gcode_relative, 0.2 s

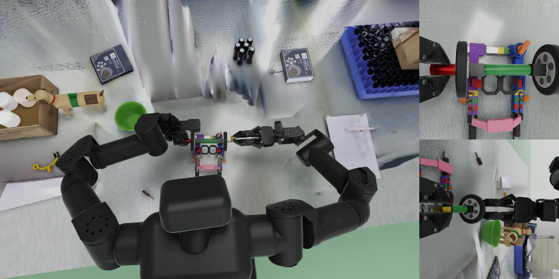R 377 -160 155, 6 96 -27, 100 -5 1, 14. L 388 59 108, -1 -27 -96, -100 5 0, 18. Camera 43 -41 1224, 30 -1 -96, -4 -100 -1

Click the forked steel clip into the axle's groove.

T1 G91 G1 X0.1 Y-0.1 Z-0.1 A-0.3 B-0.3 C0.0 S0.0
T2 G91 G1 X0.0 Y0.0 Z0.0 A0.0 B0.0 C0.0 S0.0
